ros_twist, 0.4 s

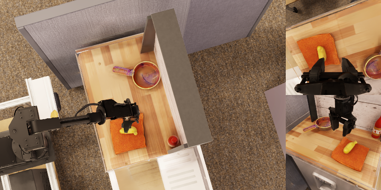R 302 10 88, -1 1 -100, 30 95 0, 36. Camera 316 -136 1488, 3 14 -99, 97 -24 0

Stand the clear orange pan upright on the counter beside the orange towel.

twist: {linear: {x: 0.027, y: 0.135, z: 0.009}, angular: {x: -0.01, y: -0.04, z: -0.15}}
gripper: {position: 0.037}
